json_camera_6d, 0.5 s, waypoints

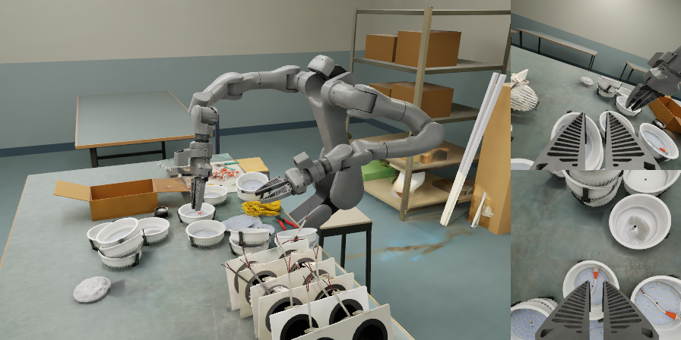R -218 134 1661, -9 99 10, -50 -13 86, 22. L 22 93 1574, -89 42 -18, -41 -58 70, 35. Camera 823, 0 -94 -34
{"right": {"position": [-0.218, 0.134, 1.661], "rotation": [-0.862, -0.030, -0.506, -0.498, -0.133, 0.857], "gripper": 0.022}, "left": {"position": [0.022, 0.093, 1.574], "rotation": [-0.188, -0.703, -0.686, -0.414, -0.577, 0.704], "gripper": 0.035}}

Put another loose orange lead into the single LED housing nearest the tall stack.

{"right": {"position": [-0.221, 0.121, 1.661], "rotation": [-0.864, -0.034, -0.502, -0.495, -0.130, 0.859], "gripper": 0.023}, "left": {"position": [0.021, 0.093, 1.574], "rotation": [-0.188, -0.702, -0.687, -0.415, -0.577, 0.703], "gripper": 0.036}}
